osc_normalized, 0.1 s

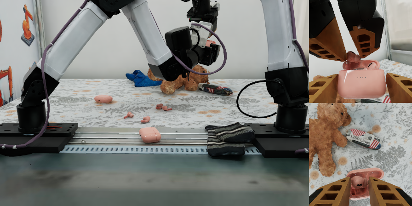R 383 -156 234, 44 -21 -87, -49 -87 -3, 22. L 357 -152 197, 87 -44 22, -40 -89 -19, 60. Camera -617 -5 263, 96 3 -27, 3 -100 0

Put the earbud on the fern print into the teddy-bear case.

[-0.007, 0.005, -0.008, 0.000, 0.000, -0.004, 0.65, 0.003, 0.002, 0.000, 0.000, 0.000, 0.000, -0.08]
